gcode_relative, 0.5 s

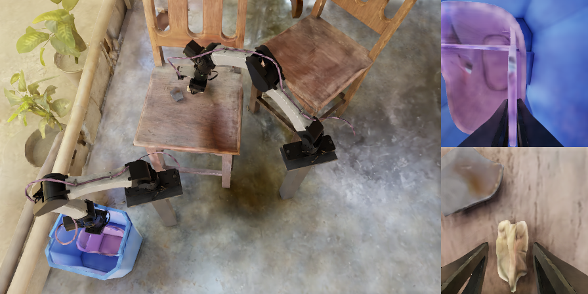R 407 67 16, 12 33 -94, 94 -35 0, 49. L -19 604 -283, 6 11 -99, 92 -38 1, 7. Camera -469 160 1166, 44 -11 -89, -23 -97 0

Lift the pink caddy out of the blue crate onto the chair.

T1 G91 G1 X0.0 Y0.0 Z0.0 A0.0 B0.0 C0.0 S49.7
T2 G91 G1 X0.2 Y1.6 Z18.8 A0.0 B0.0 C0.0 S0.0
